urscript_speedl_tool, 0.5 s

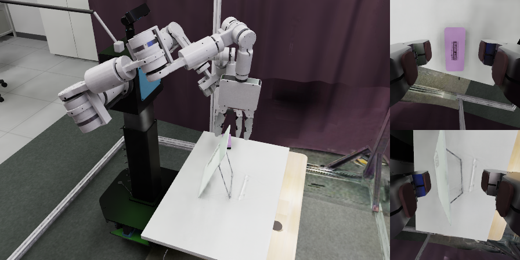R 164 831 1190, -3 99 15, 97 6 -25, 101. L 177 1056 1505, 0 100 -8, -100 0 8, 102. Camera 1131, 0 56 83, 100 0 0

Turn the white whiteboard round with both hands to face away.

speedl(in_tool([0.000, 0.000, 0.000, 0.00, 0.00, 0.00]), a=5) # right
rq_move(0) # right
speedl(in_tool([0.088, -0.016, -0.064, -0.09, 0.17, 0.03]), a=5) # left
rq_move(4) # left
